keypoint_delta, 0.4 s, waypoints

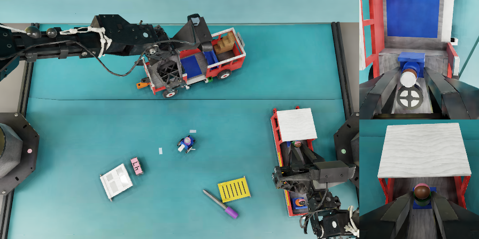R 280 771 162, -8 39 92, 100 0 9, 16. L -25 745 365, 22 96 17, 36 9 -93, 22. Camera 809, -1 96 29, 100 1 0

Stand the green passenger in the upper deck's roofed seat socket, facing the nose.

R499503513517501501486501498 L500500500498500504502500496
